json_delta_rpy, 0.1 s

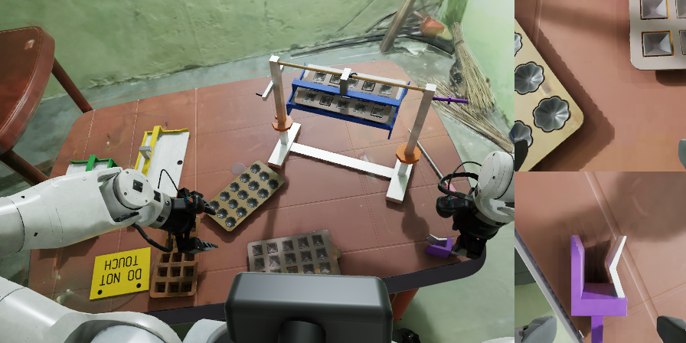R 334 -307 74, 3 9 -100, 97 -24 1, 55. L 339 242 85, 13 -47 -87, -98 -19 -4, 82. Camera -4 -11 851, 54 17 -82, 9 -99 -14

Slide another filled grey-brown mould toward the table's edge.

{"right": {"grip": 0.68}, "left": {"position": {"x": -14.8, "y": -19.6, "z": 3.3}, "rotation": {"roll": -1.5, "pitch": 0.4, "yaw": 0.3}, "grip": 1.00}}
